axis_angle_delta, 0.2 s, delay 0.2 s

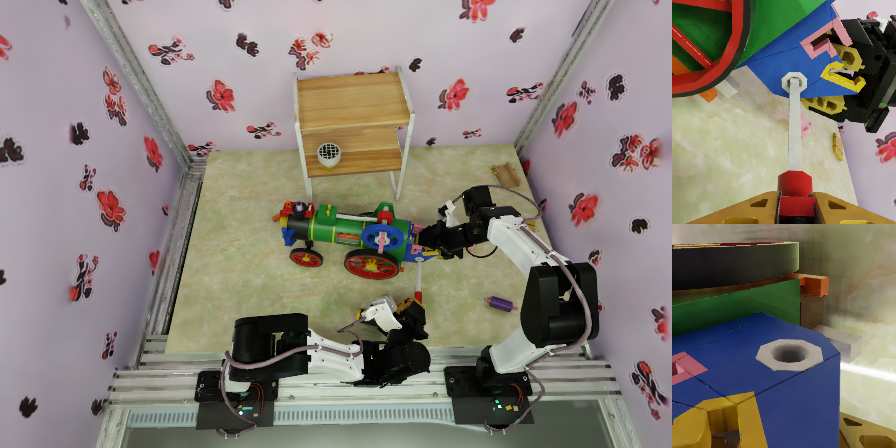R 314 -174 114, 13 68 -73, -13 -71 -69, 29. L 161 -122 127, 90 -38 -19, -8 -60 80, 14. Camera -129 44 961, 53 1 -85, -1 -100 -2

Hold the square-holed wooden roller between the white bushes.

right gripper: 0.0
left position: 0.4 -0.1 -0.1; rotation: 0.56 0.34 -0.75 0.3; gripper: 0.0
